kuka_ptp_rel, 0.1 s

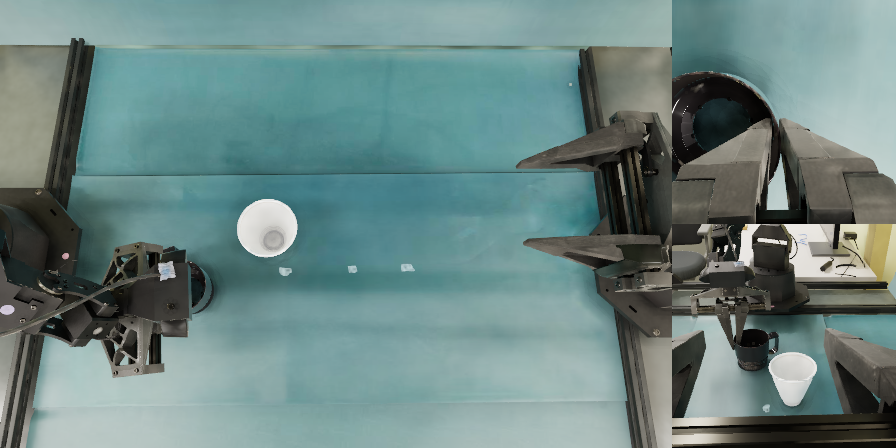R joints -1 -55 70 -2 -14 1, 3 -173 305, 0 100 -2, 100 0 1, 67. L joints -24 -11 58 25 26 -52, -75 204 52, 4 -36 -93, -99 -12 0, 3. Camera -126 4 693, 27 0 -96, 1 -100 1

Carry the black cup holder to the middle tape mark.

L: PTP_REL {A1 -0.05, A2 -1.17, A3 -0.48, A4 -1.29, A5 1.68, A6 1.34}
L: GRIP(0.0)
